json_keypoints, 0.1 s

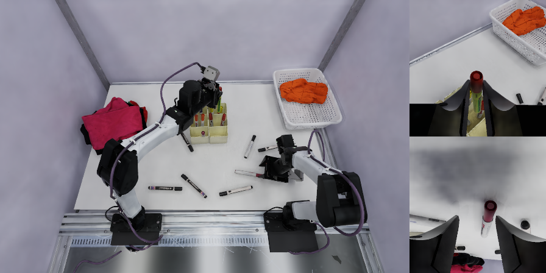R 211 -224 27, 11 17 -98, -98 17 -8, 47. L 443 -29 288, 78 -61 -17, -61 -79 6, 16. Camera -160 16 970, 51 1 -86, 0 -100 -2
{"right": {"points": [197.5, -244.1, 144.6, 243.9, -229.3, 29.9, 177.6, -217.9, 24.4]}, "left": {"points": [350.4, 43.7, 308.8, 432.7, -43.4, 289.4, 454.3, -15.2, 287.2]}}

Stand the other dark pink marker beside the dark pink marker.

{"right": {"points": [190.3, -245.8, 134.9, 228.0, -232.6, 16.7, 160.8, -219.9, 16.4]}, "left": {"points": [348.3, 45.4, 308.1, 435.3, -35.2, 287.6, 447.4, -19.4, 286.4]}}
